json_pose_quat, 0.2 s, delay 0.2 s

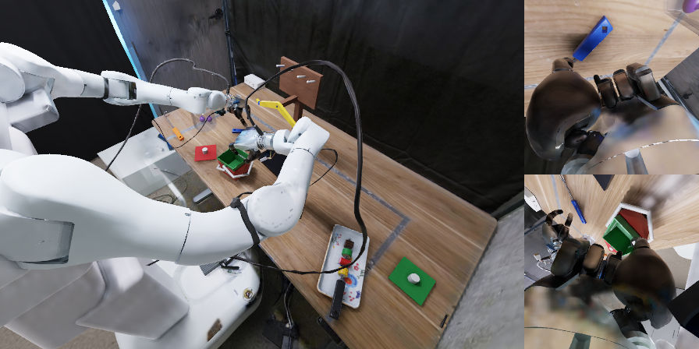R 461 26 142, 3 35 -94, 13 -93 -34, 32, tips -23 -141 244, -22 -184 245, -5 -142 145, 21 -138 143, 37 -147 131. L 665 276 71, 14 -13 -98, 69 72 0, 50, tips -46 138 233, -47 199 231, -20 155 132, 0 156 130, 15 166 116. Camera 142 -497 750, 40 50 -76, 77 -64 -1
{"right": {"position": [0.461, 0.026, 0.142], "rotation": [0.175, -0.982, -0.063, -0.025], "gripper": 0.032, "thumb": [-0.023, -0.141, 0.244], "index": [-0.022, -0.184, 0.245], "middle": [-0.005, -0.142, 0.145], "ring": [0.021, -0.138, 0.143], "little": [0.037, -0.147, 0.131]}, "left": {"position": [0.665, 0.276, 0.071], "rotation": [0.090, 0.370, 0.924, -0.035], "gripper": 0.050, "thumb": [-0.046, 0.138, 0.233], "index": [-0.047, 0.199, 0.231], "middle": [-0.020, 0.155, 0.132], "ring": [0.000, 0.156, 0.130], "little": [0.015, 0.166, 0.116]}}

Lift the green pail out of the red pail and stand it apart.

{"right": {"position": [0.465, 0.030, 0.133], "rotation": [0.143, -0.986, -0.080, -0.031], "gripper": 0.030}, "left": {"gripper": 0.049}}
